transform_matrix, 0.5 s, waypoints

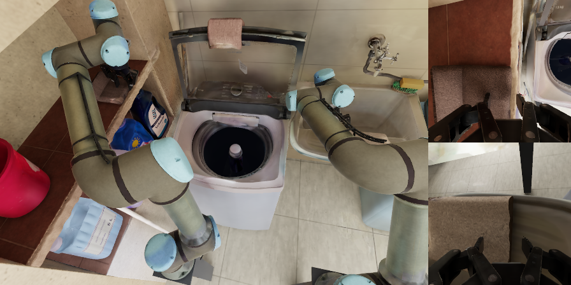R 634 -306 109, -30 -36 -88, -12 93 -34, 71. L 536 579 448, 0 26 -96, 0 -96 -26, 50. Camera -52 -3 1047, 51 22 -83, 21 -97 -13
right matrix: -0.945 -0.124 -0.303 0.634 -0.008 0.934 -0.358 -0.306 0.327 -0.336 -0.884 0.109; gripper: 0.071
left matrix: 1.000 0.002 -0.002 0.536 0.002 -0.964 0.265 0.579 -0.001 -0.265 -0.964 0.448; gripper: 0.050

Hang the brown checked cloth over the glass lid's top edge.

right matrix: -0.945 -0.124 -0.302 0.634 -0.008 0.934 -0.357 -0.306 0.326 -0.335 -0.884 0.109; gripper: 0.070
left matrix: 1.000 0.003 0.001 0.534 0.002 -0.967 0.255 0.582 0.001 -0.255 -0.967 0.440; gripper: 0.042
